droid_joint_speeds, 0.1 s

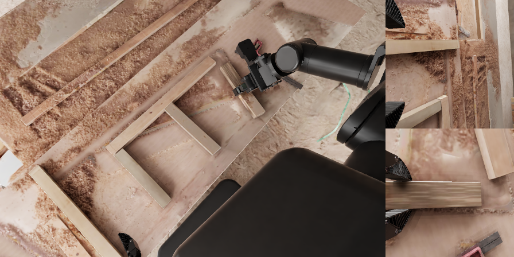R joints 6 -57 15 -87 -88 43 -30, 330 -465 18, 26 -8 -96, -31 -95 -1, 44. L joints 58 12 4 -144 8 26 -1, 269 231 191, 81 -12 -57, -15 -99 -1, 105. Camera 139 22 940, 23 -24 -94, -73 -69 0

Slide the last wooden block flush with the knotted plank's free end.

[0.02, -0.01, -0.01, 0.00, -0.01, -0.01, 0.01, 0.77, 0.00, 0.00, 0.00, 0.00, 0.00, 0.00, 0.00, 0.00]
